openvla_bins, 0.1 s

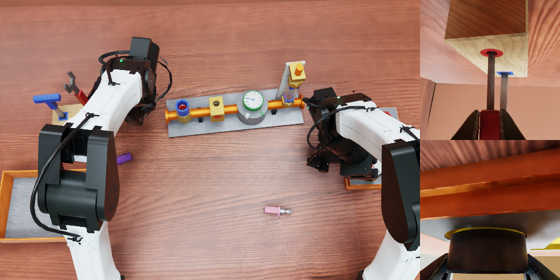R 363 56 872, 68 36 63, 18 -92 34, 53. L -268 -82 887, -75 8 66, -17 94 -30, 15. Camera 896, -2 -35 -94

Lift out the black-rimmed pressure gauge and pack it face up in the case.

128 128 128 128 128 128 30 128 128 129 128 128 128 0
